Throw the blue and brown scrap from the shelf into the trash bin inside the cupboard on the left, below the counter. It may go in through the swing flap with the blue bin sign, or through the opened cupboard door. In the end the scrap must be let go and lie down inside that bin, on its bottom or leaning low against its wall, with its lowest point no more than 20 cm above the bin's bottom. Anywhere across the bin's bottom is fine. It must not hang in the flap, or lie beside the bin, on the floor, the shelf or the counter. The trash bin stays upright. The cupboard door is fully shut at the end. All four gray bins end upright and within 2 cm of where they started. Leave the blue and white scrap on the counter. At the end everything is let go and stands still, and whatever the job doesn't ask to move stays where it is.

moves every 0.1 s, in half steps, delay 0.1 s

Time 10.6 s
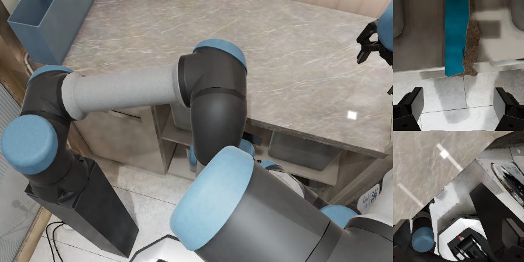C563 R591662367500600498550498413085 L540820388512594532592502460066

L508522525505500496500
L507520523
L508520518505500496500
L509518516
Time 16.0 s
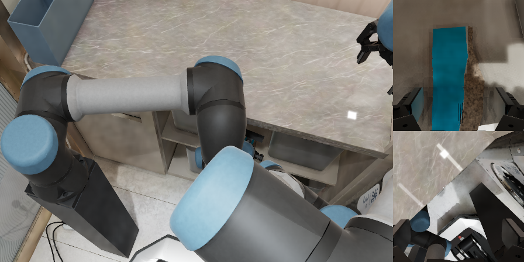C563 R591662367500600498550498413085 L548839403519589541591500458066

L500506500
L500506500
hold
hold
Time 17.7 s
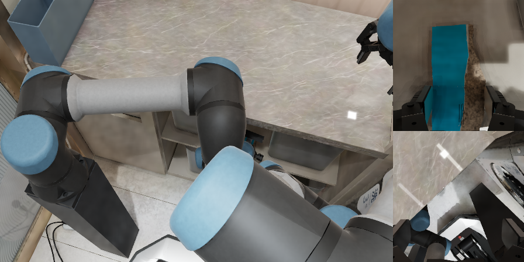C563 R591662367500600498550498413085 L548840404519589541591500458048

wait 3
L499488498
L499476496
L499470496
L503478497
L506488498
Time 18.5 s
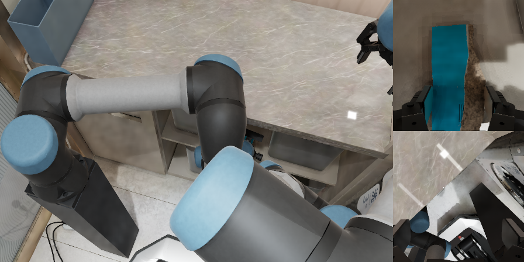C563 R591662367500600498550498413085 L547837403519589541591500458048

L508492499
L508494498
L508494498
L506496498
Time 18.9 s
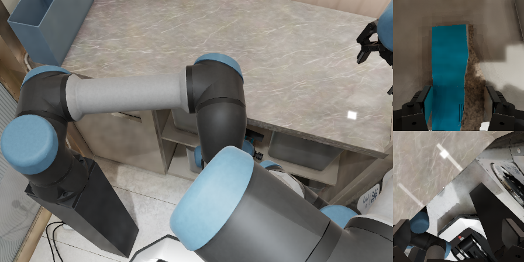C563 R591662367500600498550498413085 L547836403519589541591500458048

L504496501
L503496501
hold
hold
hold
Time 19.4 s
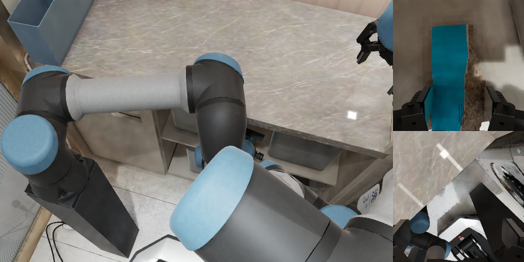C563 R591662367500600498550498413085 L547836403519589541591500458048

hold
L494492494501498502490
L486486488499494503490
L481480481499492503490
L481480481499492503490
L481480481499494503490
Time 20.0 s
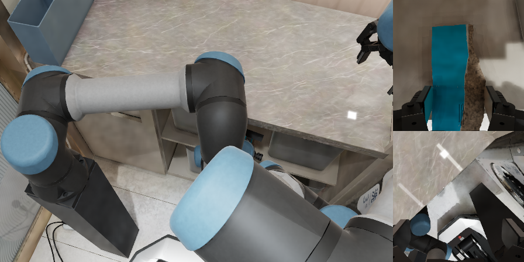C563 R591662367500600498550498413085 L545833401517590541592501461048

L479482482497494503490
L477484480497492503490
L479484480497492503490
L477484480499492503490
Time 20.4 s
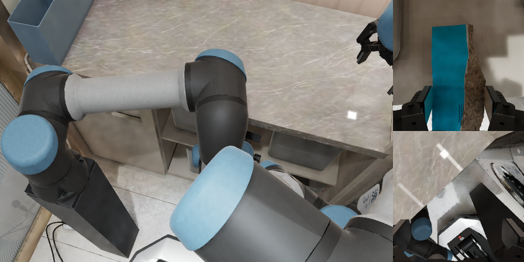C563 R591662367500600498550498413085 L542830398513591540594502465048

L477484480499492503490
L474486479499492504490
L476486478499492504490
L474488479499492504490
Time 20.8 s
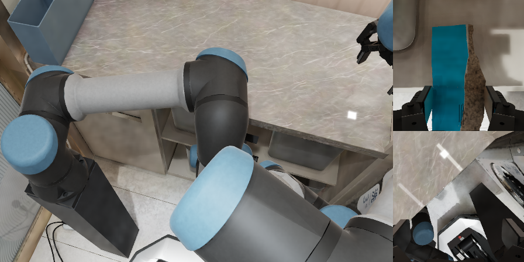C563 R591662367500600498550498413085 L537827394510591540595503470048

L473488481499492503490
L472490484499492503490
L472490484501492502490
L472490484501492504490
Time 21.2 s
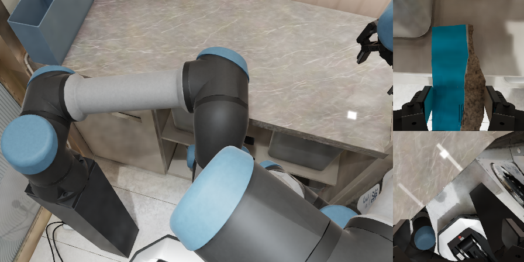C563 R591662367500600498550498413085 L533825391506591540597504475048

L470490485501492504490
L468490487501492504490
L468492487501492504490
L467492490501492504490
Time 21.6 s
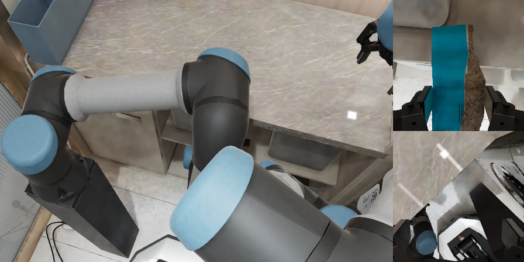C563 R591662367500600498550498413085 L528823389502591541598506480048

L468492492501490504490
L467492494501490504490
L467492494501490504490
L465492497501492504490
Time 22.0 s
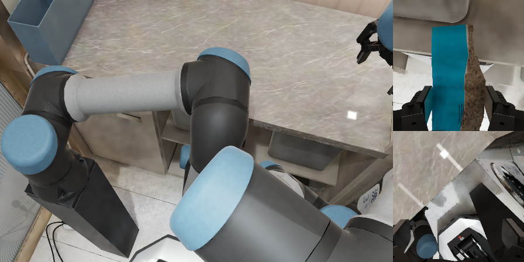C563 R591662367500600498550498413085 L522821388498591542599509486048

L465494497503492503490
L465494497503492503490
L465494497503490503490
L466494498503490503490
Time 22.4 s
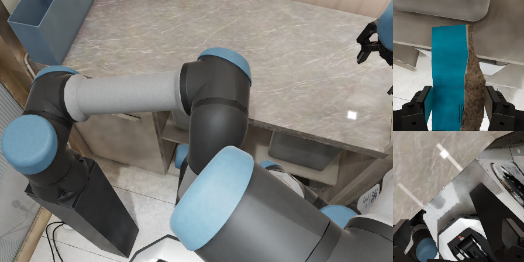C563 R591662367500600498550498413085 L516820387494590543599510491048

L466494500503490503490
L467494502503492503490
L465494503503492503490
L465494501503492503490
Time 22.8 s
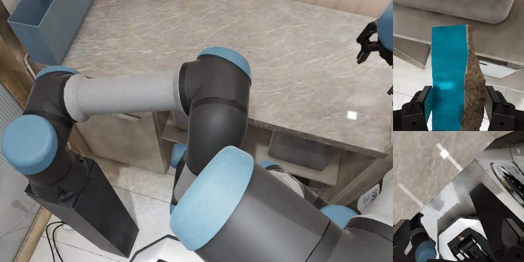C563 R591662367500600498550498413085 L510819387490589544599512498048

L465494501503490503490
L471494501501492504490
L472496503503492503490
L469494502503492503490
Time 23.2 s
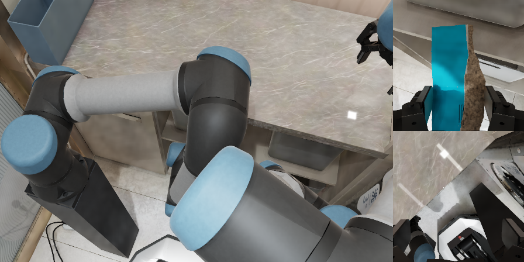C563 R591662367500600498550498413085 L505818388486588545599514503048

L465494503503490503490
L465494503503492503490
L465496503503492503490
L463496504503492503490
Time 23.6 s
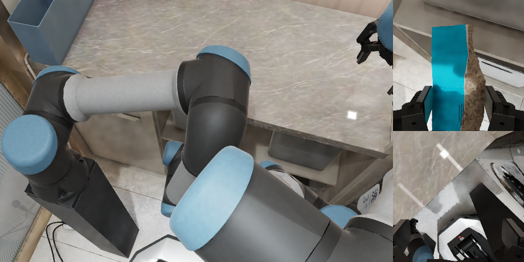C563 R591662367500600498550498413085 L499817388483587545598515509048

L463494504503490503490
L465494503503490503490
L466494505503490503490
L466496505503492503490
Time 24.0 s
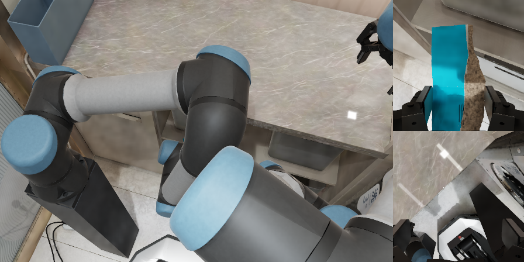C563 R591662367500600498550498413085 L493816389479586546598516515048

L463494504503492503490
L463494504503492503490
L463494504504490505490
L466496505506490504490
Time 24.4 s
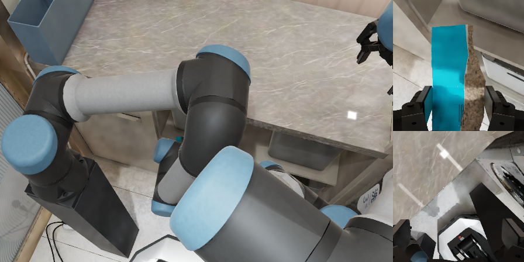C563 R591662367500600498550498413085 L487815390475585547596518520048

L465496503505490503490
L463494504503492503490
L461496504503492503490
L462496506504492505490
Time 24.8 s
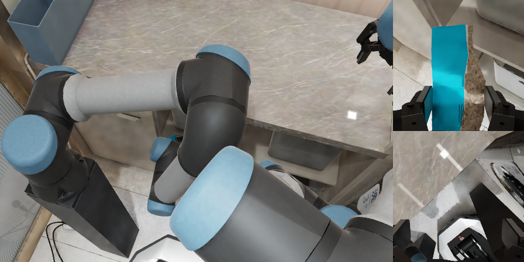C563 R591662367500600498550498413085 L482814390471583547595519526048

L462496506505490503490
L462496506504492505490
L461496504503492503490
L461496504504492505490
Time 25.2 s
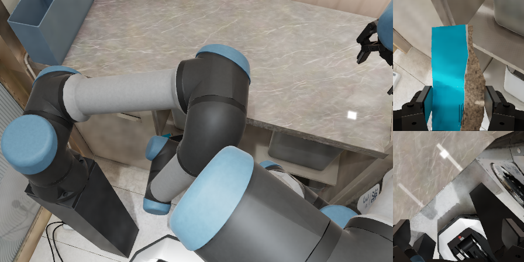C563 R591662367500600498550498413085 L476813391467582548593519531048

L459496505506490504490
L462496506506490504490
L462496506503490503490
L460496507503492503490
